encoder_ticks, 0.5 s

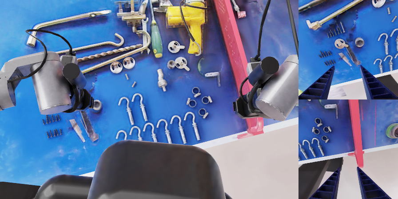R joints -49 -78 52 -123 -78 82 -43, 270 -276 174, 0 0 -100, 17 -98 0, 39. L joints -47 66 -58 -125 65 84 20, 256 207 128, 0 0 -100, 2 -100 0, 59. Camera 134 -13 1162, 15 1 -99, 8 -100 0
1490,1161,2638,645,1161,2986,1561,39,1513,2797,1389,630,2793,3000,2275,59

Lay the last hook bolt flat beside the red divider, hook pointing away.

1490,1161,2638,645,1161,2986,1561,40,1518,2814,1394,626,2799,2992,2291,60
